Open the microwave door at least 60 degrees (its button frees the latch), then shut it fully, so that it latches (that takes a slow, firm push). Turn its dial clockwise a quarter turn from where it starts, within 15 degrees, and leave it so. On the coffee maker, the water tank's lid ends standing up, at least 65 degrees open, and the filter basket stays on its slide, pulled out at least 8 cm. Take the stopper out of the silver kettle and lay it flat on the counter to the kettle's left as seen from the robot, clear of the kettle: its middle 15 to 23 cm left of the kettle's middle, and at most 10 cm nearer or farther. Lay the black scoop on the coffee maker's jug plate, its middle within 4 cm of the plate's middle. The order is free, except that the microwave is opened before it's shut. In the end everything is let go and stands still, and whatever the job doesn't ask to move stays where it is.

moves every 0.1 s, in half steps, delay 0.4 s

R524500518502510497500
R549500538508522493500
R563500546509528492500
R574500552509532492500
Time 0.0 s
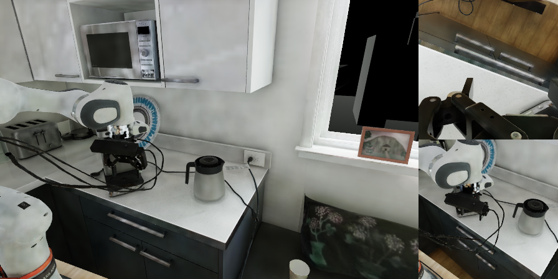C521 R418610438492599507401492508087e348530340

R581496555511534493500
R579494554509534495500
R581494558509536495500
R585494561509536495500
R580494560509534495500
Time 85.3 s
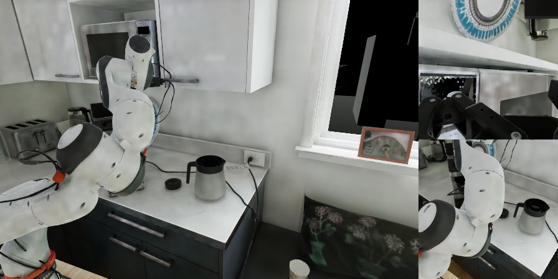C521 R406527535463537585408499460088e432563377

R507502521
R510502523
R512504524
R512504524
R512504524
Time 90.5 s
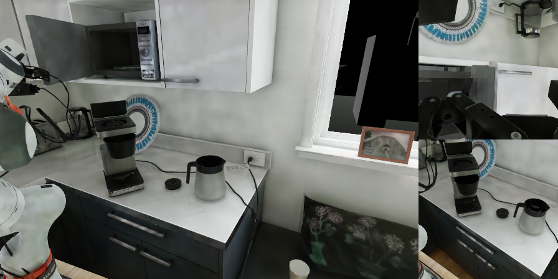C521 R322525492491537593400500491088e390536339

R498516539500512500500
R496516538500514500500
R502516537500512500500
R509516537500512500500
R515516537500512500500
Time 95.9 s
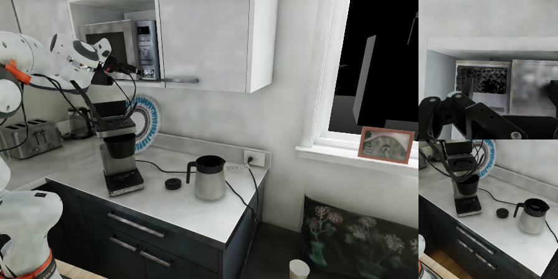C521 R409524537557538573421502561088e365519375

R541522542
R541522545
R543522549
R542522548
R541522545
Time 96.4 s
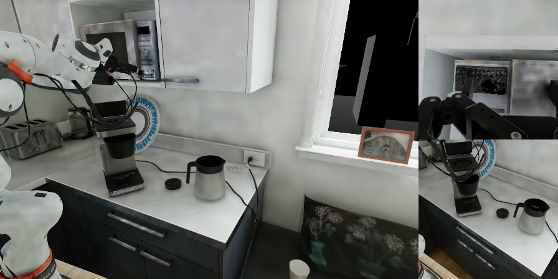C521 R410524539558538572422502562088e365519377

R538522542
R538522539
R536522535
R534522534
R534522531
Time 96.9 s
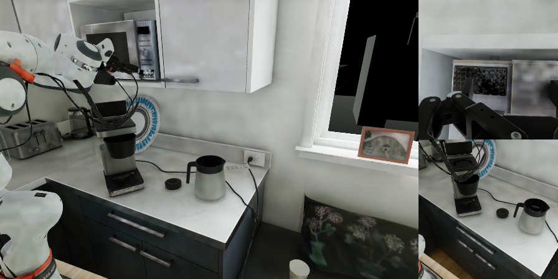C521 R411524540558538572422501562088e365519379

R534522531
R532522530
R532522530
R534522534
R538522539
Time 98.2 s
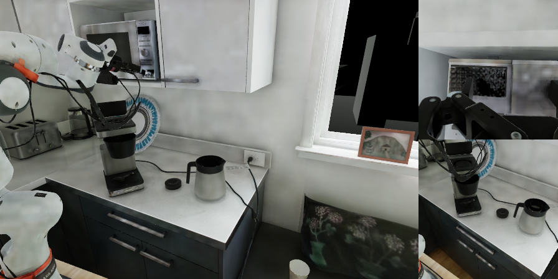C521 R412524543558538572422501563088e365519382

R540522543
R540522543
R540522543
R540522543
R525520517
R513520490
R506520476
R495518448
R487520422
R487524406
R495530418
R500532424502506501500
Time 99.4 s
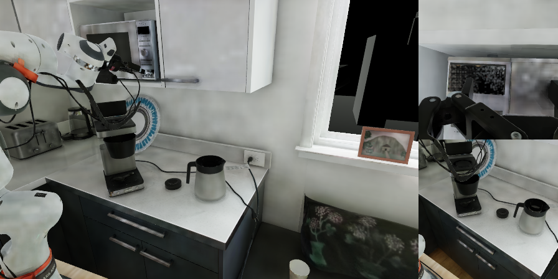C521 R412524543558538572422501562088e365519381

R504534432500506503500
R505536441500506503500
R506534446499506502500
R508534453499506502500
R509534459500506500500
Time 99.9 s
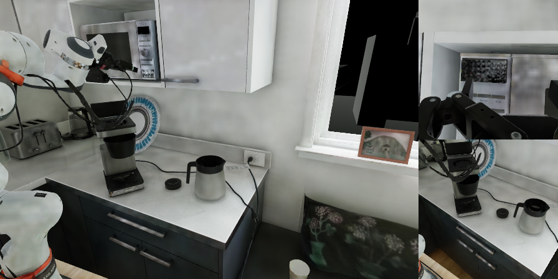C521 R406521532557537574420501561088e365520369

R511534463500506500500
R513534467500508500500
R515532468500508500500
R513530470500508500500
R514532475500508500500
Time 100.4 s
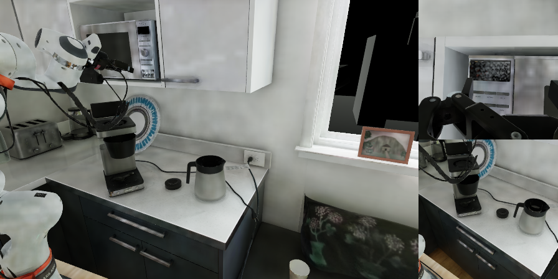C521 R404520525556537574420500560088e365521362

R518532481500506500500
R518532486500506500500
R520532490499506502500
R520532490500506500500
R519532492500506500500
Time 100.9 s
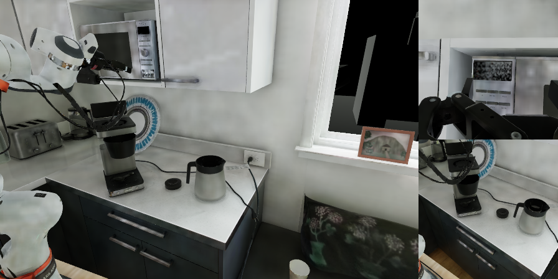C521 R403520521556537574420500560088e365522359

R519532492500506500500
R519532492500506500500
R519532492500506500500
R520532490500506500500
R516526492500506500500
R509516495
R504508498
R504506498
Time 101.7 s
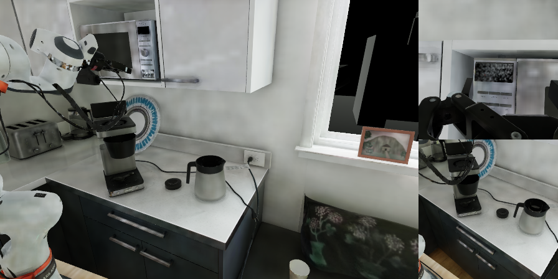C521 R404522520557537573421501561088e365522358

R504506498
R504506498
R504506498
R503506500
R502504501
hold
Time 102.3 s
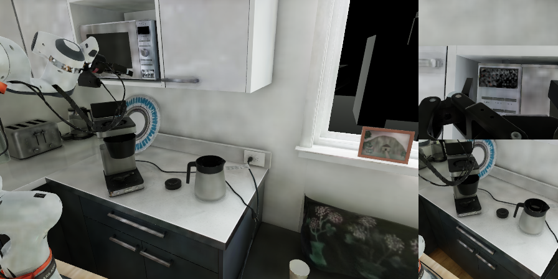C521 R405524520558537572422501562088e364522358

hold
hold
hold
hold
hold
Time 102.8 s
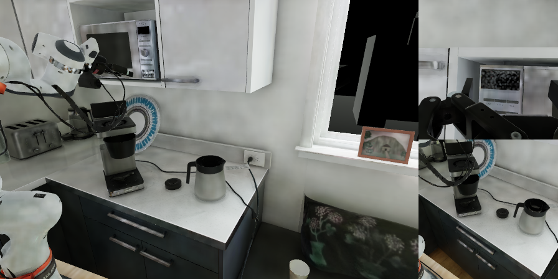C521 R405524519559537572422501563088e364522357

hold
hold
hold
hold
hold
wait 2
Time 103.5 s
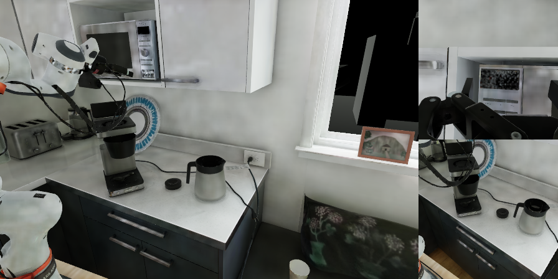C521 R405524520558537572422500563088e364522357

done
